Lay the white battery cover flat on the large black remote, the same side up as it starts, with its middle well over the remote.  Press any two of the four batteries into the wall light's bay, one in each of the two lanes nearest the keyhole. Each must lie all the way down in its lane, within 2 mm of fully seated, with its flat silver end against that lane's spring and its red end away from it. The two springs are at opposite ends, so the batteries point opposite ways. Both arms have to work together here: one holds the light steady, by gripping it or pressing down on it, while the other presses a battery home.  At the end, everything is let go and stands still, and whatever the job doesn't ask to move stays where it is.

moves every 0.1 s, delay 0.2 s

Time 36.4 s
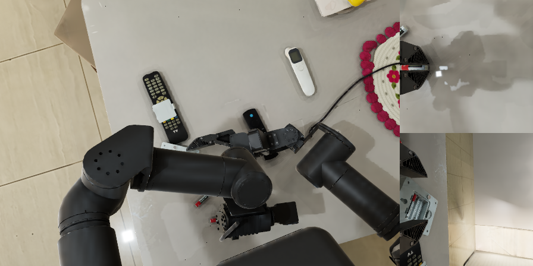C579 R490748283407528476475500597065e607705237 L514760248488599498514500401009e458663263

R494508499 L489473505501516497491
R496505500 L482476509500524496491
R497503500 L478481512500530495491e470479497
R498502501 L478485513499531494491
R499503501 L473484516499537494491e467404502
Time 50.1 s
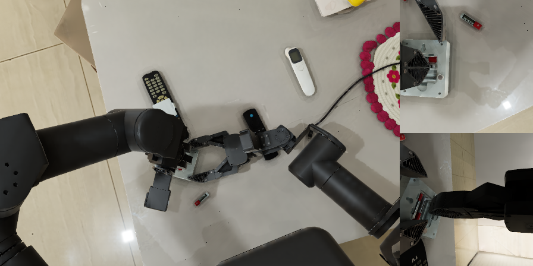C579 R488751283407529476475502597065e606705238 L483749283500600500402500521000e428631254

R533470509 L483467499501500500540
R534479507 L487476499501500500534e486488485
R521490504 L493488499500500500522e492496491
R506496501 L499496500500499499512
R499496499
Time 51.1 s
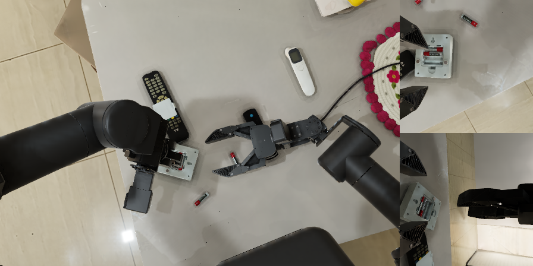C579 R501740286407529476475501597069e617701237 L476735282500600500402500521059e421623248

hold
hold
hold
hold
hold
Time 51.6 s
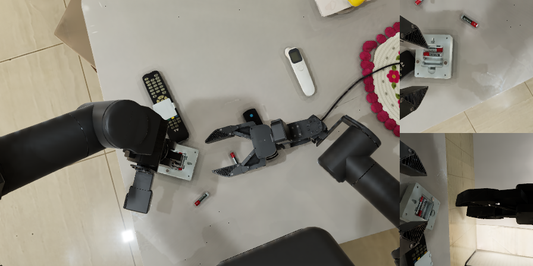C579 R501739286407529476475501597069e617701237 L476735282500600500402500520059e421623248

hold
hold
hold
hold
hold
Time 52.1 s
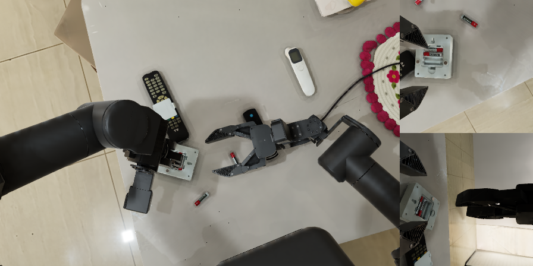C579 R501739286407529476475501597069e617701237 L476735282500600500402500520059e421623248

hold
hold
hold
hold
hold
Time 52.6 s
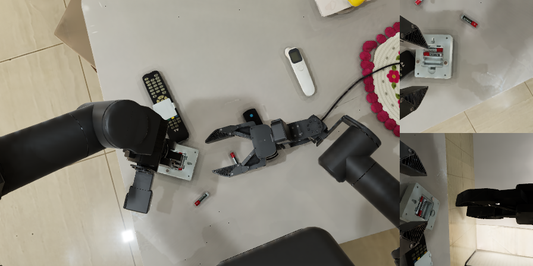C579 R501739286407529476475501597069e617701237 L476735282500600500402500520059e421623248

done
